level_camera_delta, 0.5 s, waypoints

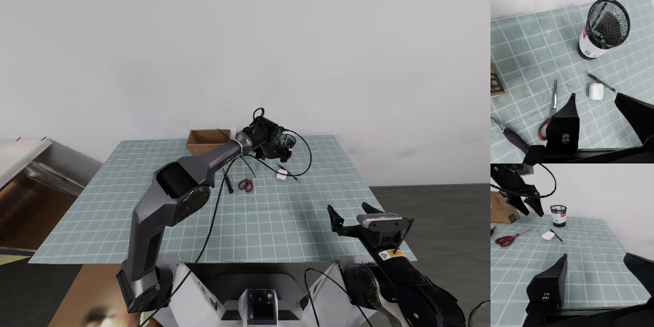R 316 438 157, -2 37 93, 100 -8 5, 100. L 111 456 375, 26 92 28, 93 -16 -34, 70. Camera 564, -1 79 61, 100 2 0

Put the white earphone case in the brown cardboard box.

R500500500500500500500 L536530469500506504501
